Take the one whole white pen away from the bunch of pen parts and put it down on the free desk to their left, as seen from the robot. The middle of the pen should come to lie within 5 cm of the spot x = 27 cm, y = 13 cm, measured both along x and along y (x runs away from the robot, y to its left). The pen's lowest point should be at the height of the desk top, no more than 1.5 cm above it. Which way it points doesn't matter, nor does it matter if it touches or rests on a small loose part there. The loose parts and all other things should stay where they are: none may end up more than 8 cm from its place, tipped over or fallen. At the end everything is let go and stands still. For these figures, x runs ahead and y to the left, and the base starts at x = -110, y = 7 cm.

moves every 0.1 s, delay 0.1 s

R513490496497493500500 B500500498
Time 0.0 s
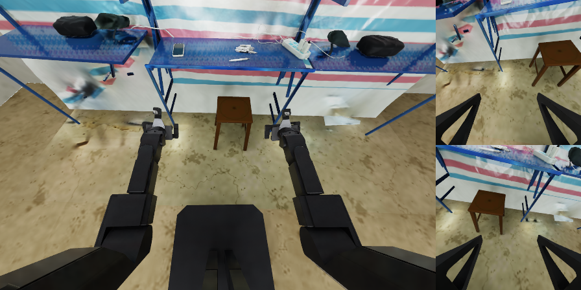C561 R574628350507552585599483503100e586604232 L437629349490555583599514503099e434605231

R525483492494486500500 L499497501
R550467491496485496493 L499497501
R559464491497486496494 L500497501
R546471491497487498493 L500498501
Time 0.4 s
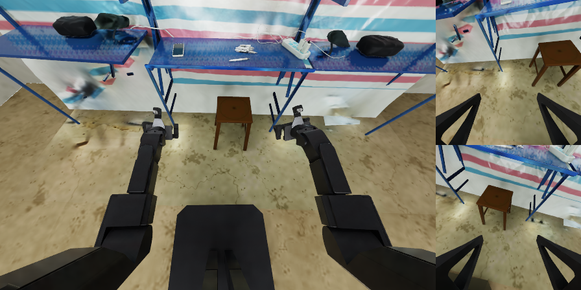C561 R585621346487559579595486527093e601597231 L437629349490555583599514503099e434605231

R539479492496489498500 L500498501
R533485493495491498500
R536486494495491498500
R540487494495490499500
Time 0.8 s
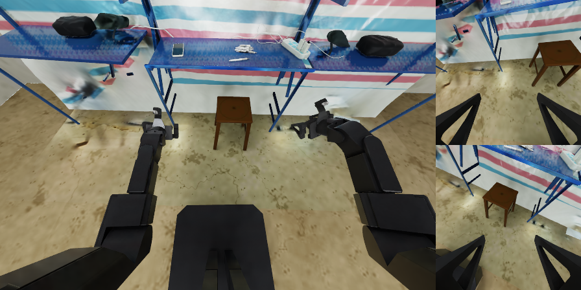C561 R594612342473563573588487545089e617586231 L437629349490555583599514503099e434605231

R543489494495492499500
R544490495495493499492
R541490494495492499493
R541491494495492499500
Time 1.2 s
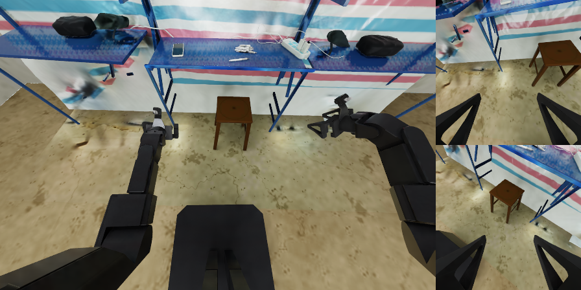C561 R608607339463567564580488559081e628574233 L437629349490555583599514503099e434605231

R542492493494492499500
R542494492493492500500
R542494493494493500500
R544493493494494500493
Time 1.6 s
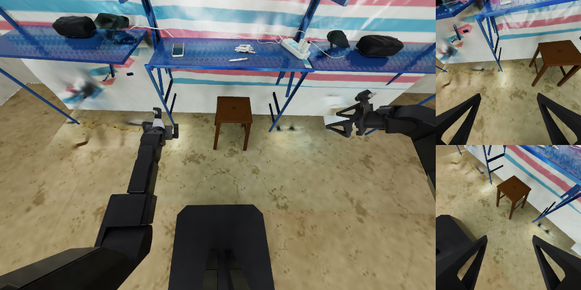C561 R620602336453571553569491572081e636562239 L437629349490555583599514503099e434605231

R543494492494493499493
R542496493494495499500
R530496497496499501500
R524497497497499501500e506475514
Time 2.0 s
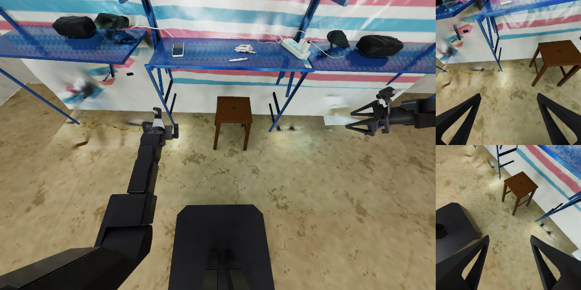C561 R632599334448573544560494580074e639552247 L437629349490555583599514503099e434605231

R521500494496497500500e507471514
R525497493495498498500
R521495496497499499500
R515498496498499500500
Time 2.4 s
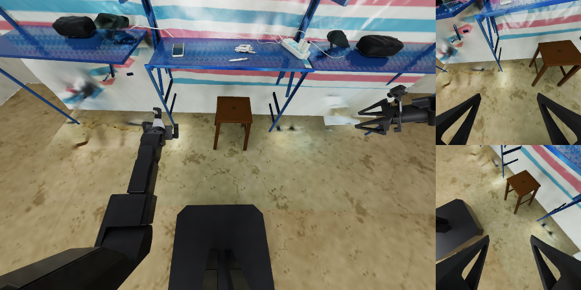C561 R637598333445575538554497584074e640544252 L437629349490555583599514503099e434605231

R513500495498499500500e504475510
R515500493497499498500e503474509
R518501491496499497500
R516500494497500498500
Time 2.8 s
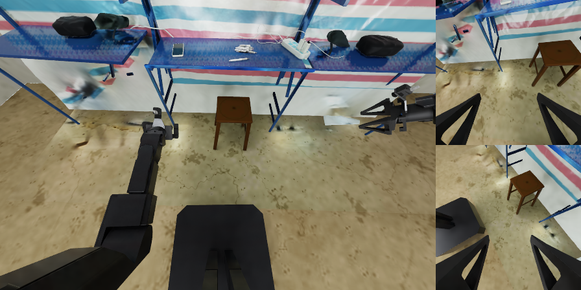C561 R639597332443575535550498586074e641536256 L437629349490555583599514503099e434605231

R513500496497500499500
R510500497
R507501498
R504502498
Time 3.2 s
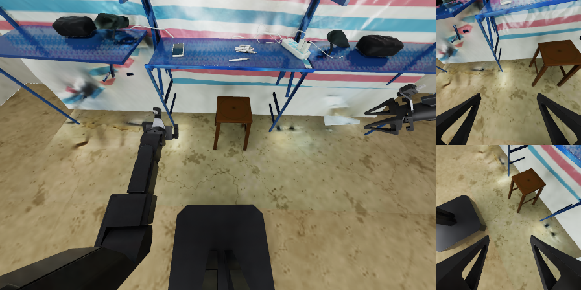C561 R642597332443576532549500587074e640533259 L437629349490555583599514503099e434605231

R504501498
R504501498
R504501498
R504501498
